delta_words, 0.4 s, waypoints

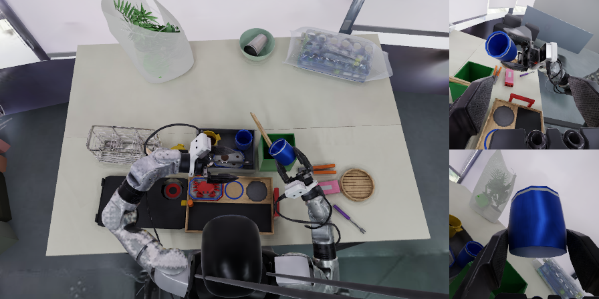R 171 877 332, -50 -24 83, 71 -66 23, 55. L 21 817 284, 98 20 2, 9 -32 -94, 78. Camera 1103, 0 93 37, 100 0 0

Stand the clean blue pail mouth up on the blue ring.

R left 42 up 15 near 24 tipaway 12 ccw 5 tipright 1 close 41 L left 1 down 2 away 1 tipaway 0
